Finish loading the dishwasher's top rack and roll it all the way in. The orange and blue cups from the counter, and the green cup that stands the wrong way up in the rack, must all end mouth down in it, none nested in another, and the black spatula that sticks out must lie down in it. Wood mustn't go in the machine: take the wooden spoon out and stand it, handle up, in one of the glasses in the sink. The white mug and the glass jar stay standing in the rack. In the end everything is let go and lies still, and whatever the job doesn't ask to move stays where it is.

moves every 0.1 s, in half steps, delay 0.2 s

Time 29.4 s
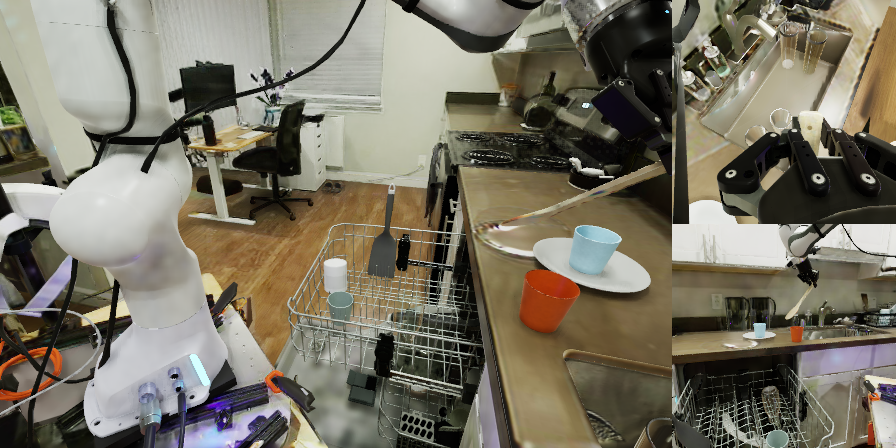C527 R588522325517571431403501477027e458462356

R539492440484484491490
R540494437484484491490
R543494435482482491490
R549492426479478490490
R538498443483482492490
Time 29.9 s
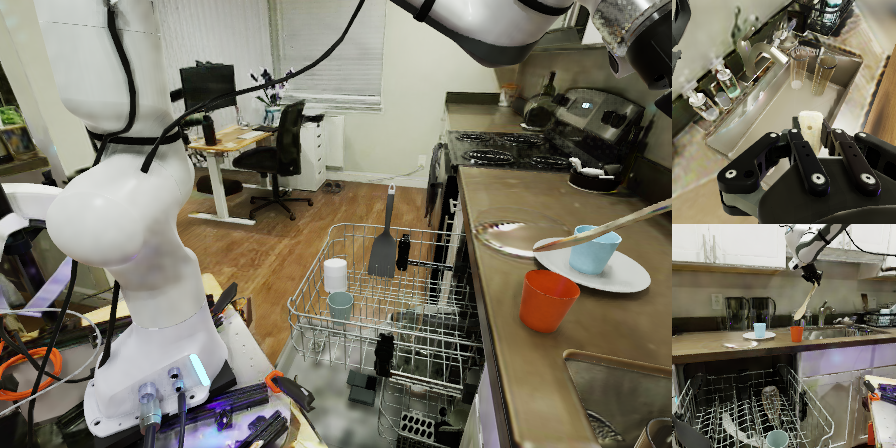C527 R596518311526561425405503469027e459463354

R539504440483482492490
R542508438480480492490
R548512429478476489490
R536514446483480490490
R536522446482482488490
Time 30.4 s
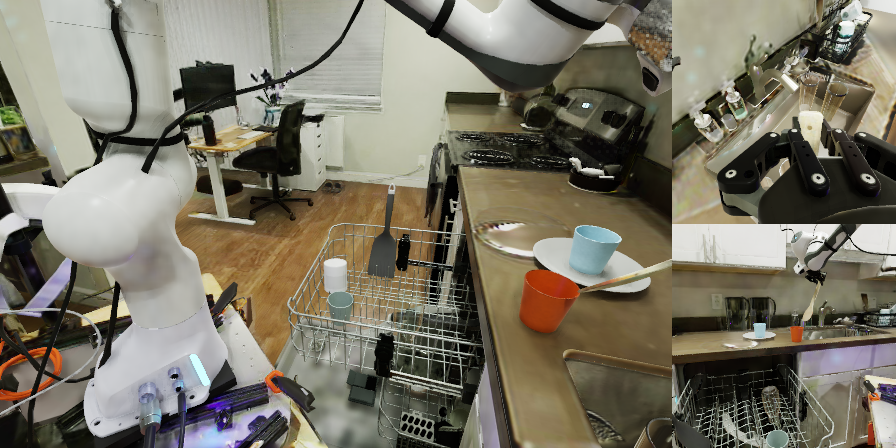C527 R602517298534551421408501461027e462464353

R541524446481480486490
R548528439478476486490
R538530453485480488490
R537538451485480488490
R540542451485480488490
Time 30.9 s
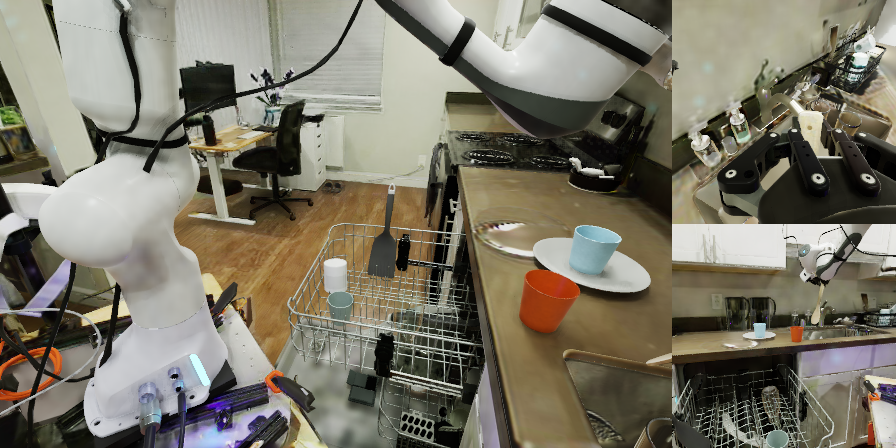C527 R609519285544537418412500452027e466466350

R544544451484478487490
R541564458488482489490
R540580466490484492490
R537582480494486494490
R532590493498488494490
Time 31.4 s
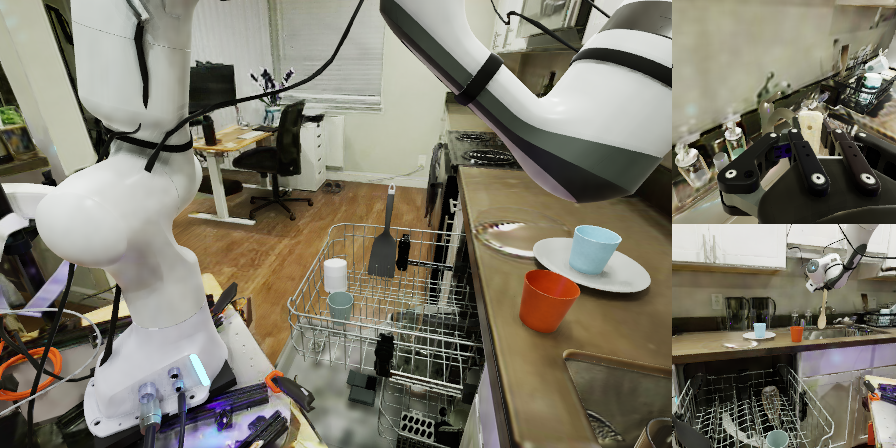C527 R614527274552526418416498446027e473470347

R527596501501488494490
R522602504502490496490
R517576508505492497490
R514578507505492497490
R514580507503492498490
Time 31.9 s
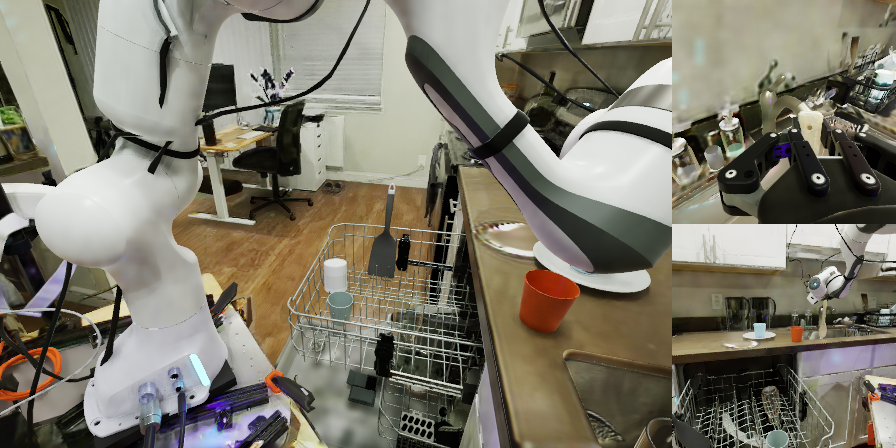C527 R617545271554523419417497444027e482476347

R510578508503494498490
R507590507503494498490
R506594508502494496490
R506570508502496496490
R503570508
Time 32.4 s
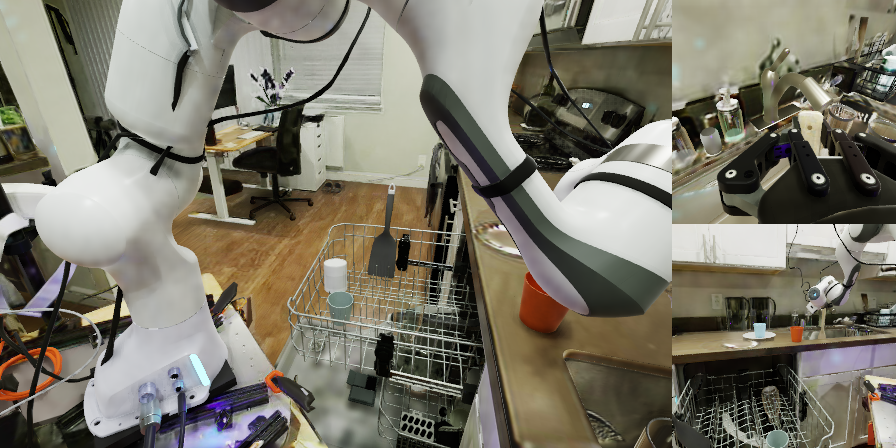C527 R618558272555524420418497443027e487480346

R504570509
R501578512499496496490
R502584513499496496490
R503562515499496496490
R504556517501494497490
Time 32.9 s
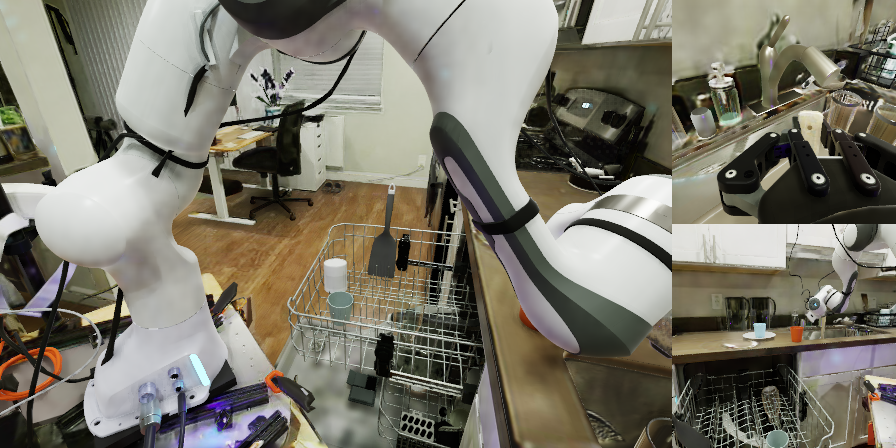C527 R617572271555524420418498443027e492486346

R504550517501494497490
R501548516499494496490
R501536516
R501532516
R502528518
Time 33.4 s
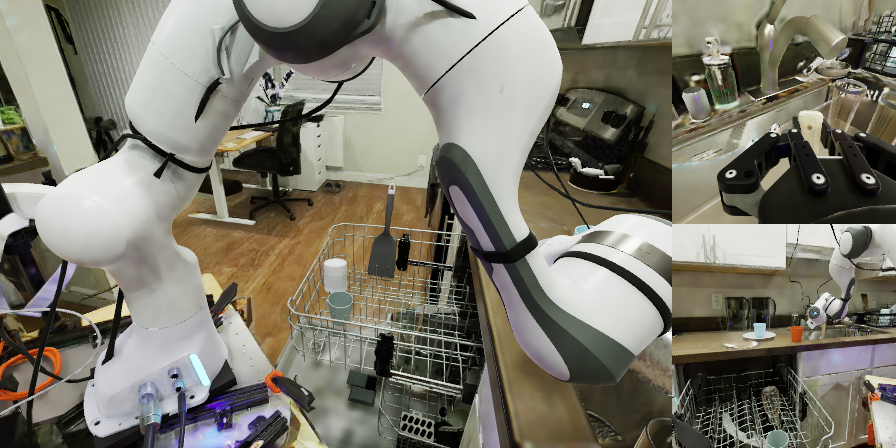C527 R617582271555524420418497443027e496490347

R501526516
R501526516
R501524516
R503518515
R501518516
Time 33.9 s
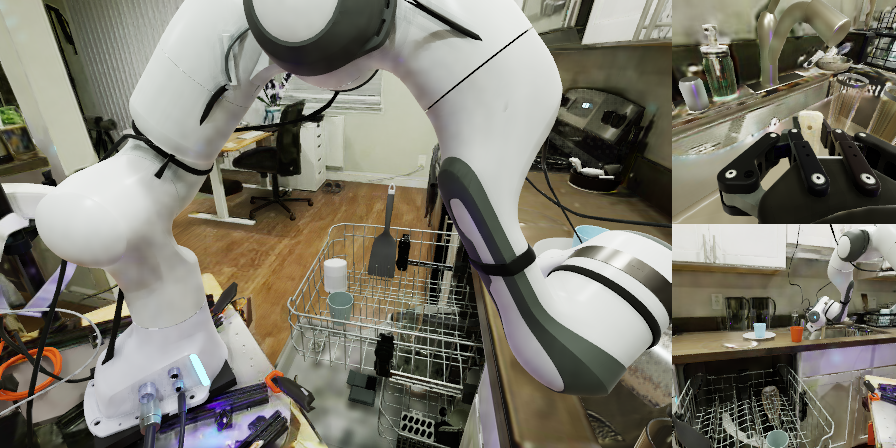C527 R616586272555524420418498443027e497492347

R501518516
R500518514
R500514514
R502508513
R503506515
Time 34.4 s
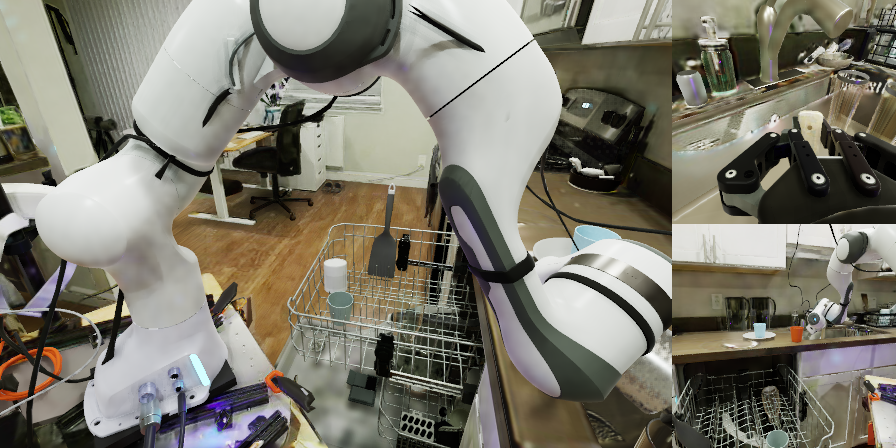C527 R616589272555524420418498443027e498494347

R503504515
R502504513
R499504513
R496504508
R495502503
